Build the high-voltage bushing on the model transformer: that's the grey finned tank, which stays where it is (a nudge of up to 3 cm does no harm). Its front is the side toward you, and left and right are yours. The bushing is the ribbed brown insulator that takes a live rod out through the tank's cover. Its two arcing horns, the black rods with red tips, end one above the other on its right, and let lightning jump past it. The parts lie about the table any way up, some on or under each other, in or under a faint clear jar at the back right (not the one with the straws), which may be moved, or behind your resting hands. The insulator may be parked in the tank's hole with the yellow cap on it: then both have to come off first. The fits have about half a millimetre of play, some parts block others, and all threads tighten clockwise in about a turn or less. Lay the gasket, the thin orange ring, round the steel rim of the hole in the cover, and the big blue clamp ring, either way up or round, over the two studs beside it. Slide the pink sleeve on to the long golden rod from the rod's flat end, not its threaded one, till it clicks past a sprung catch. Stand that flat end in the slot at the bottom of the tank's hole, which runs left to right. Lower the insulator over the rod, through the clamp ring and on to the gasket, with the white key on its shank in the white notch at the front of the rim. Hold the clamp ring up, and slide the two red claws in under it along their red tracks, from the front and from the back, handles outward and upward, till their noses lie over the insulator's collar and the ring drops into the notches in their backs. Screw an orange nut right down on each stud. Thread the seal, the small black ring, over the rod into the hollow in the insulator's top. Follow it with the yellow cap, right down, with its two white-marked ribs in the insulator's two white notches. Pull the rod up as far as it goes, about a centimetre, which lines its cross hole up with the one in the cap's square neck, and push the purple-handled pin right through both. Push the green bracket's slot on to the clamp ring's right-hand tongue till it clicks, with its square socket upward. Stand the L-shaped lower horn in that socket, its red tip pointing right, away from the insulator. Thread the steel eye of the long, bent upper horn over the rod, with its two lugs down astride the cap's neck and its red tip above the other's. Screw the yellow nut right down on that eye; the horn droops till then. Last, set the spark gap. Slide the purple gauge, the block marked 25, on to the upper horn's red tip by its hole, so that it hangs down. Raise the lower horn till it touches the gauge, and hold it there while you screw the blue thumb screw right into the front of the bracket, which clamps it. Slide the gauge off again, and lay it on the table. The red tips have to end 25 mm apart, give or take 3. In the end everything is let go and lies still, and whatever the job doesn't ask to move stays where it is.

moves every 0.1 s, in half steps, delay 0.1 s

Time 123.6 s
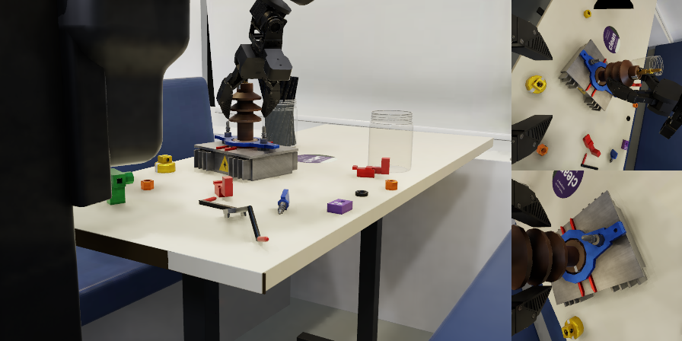C512 R496544603483586548405499467085e550462511 L441533602572568489482503402079e334466557

R513436458 L592538554505544511491
R512442453499498498500 L595538555505542511494
R500484425488498496496 L596536556505542511491
R489524401478500493500 L595534555505542511494
R482554384473498489491e510518493 L588534552505538511492
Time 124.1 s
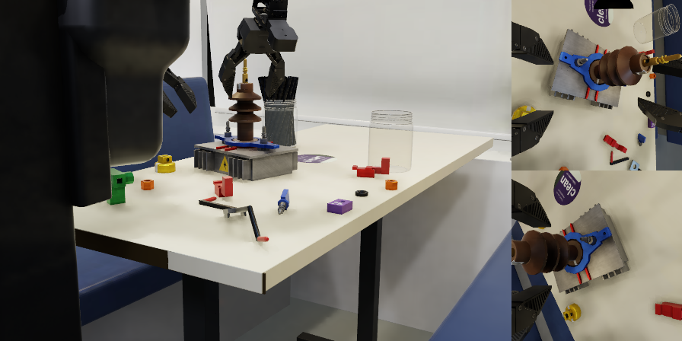C512 R498533589484589544405499468084e555456504 L463544614553577466443503418068e362490584

R484560383473498489493e509524496 L580534547502534511494e668534541
R477564380471498493490 L555524535503524508495e627518523
R479564379470498491493 L539514522501512504500
R482564380472498490491 L514504514
R482562380472498490493 L507502503
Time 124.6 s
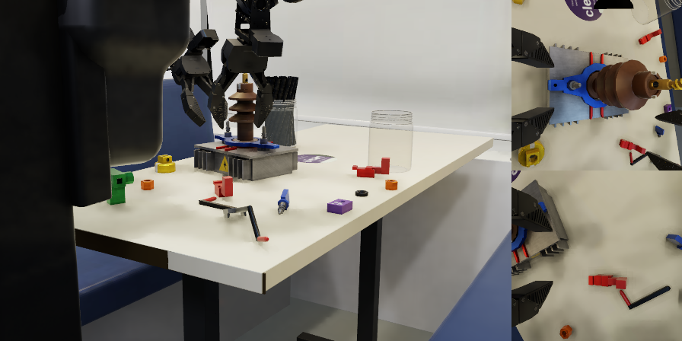C512 R494547561492597522405500468072e557459503 L477551623539582458426500433061e392496593

R481560382472498490491e500534507
R480558388474498491494e498542508
R482544416479498495495
R487528441486498497500 Le501486504
R494514473493500497500 Le501486504
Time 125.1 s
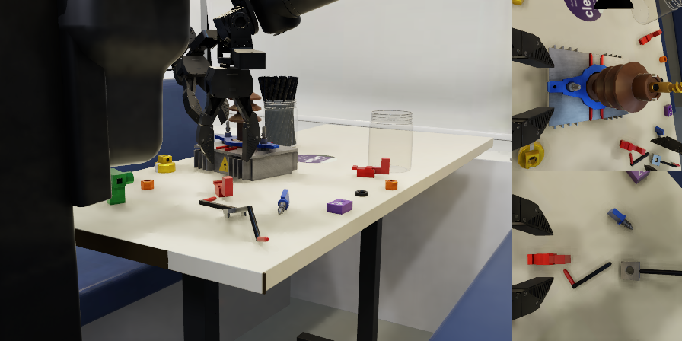C512 R490559537499600502405500468062e557464505 L478551623539582457426500433060e394496593

R497508485 L498500504
R500504493
R501502494
R501502494
R501504494
R499504496
R499502496
R501502494
R501502494
R501504494
R499504496
R499502496
R501502494
R501502494
R499504496
R499504496
R501502494
R501502494
R501504494
R499504496
R499502496
R501502494
R501502494
R499504496
R501510494498498501491 L502506499500500500493
R501516494498498501491 L502510496500500500493
